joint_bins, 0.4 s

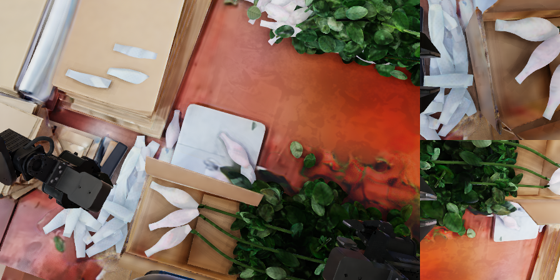R joints 39 -29 -6 -155 46 25 83, 259 -203 213, 33 37 -87, 94 -4 34, 24. L joints 36 74 -7 -132 -3 20 -56, 213 241 98, -9 -42 -90, -98 20 0, 35. Camera 191 16 1002, 19 5 -98, 27 -96 0

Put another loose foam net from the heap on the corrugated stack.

128 128 128 128 128 128 128 56 140 131 133 125 128 128 134 86
